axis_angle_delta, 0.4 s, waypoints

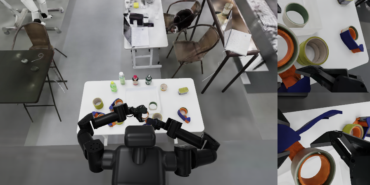R 345 -76 125, 30 54 -79, 95 -23 20, 44. L 420 -36 151, 14 -65 -75, -98 4 -21, 107. Camera -100 -17 1474, 49 3 -87, 3 -100 -2

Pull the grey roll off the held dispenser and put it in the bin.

right rotation: 0.30 -0.95 -0.02 0.1; gripper: 0.0
left position: -0.1 -0.1 -0.2; rotation: 0.22 -0.02 -0.97 0.5; gripper: 4.6
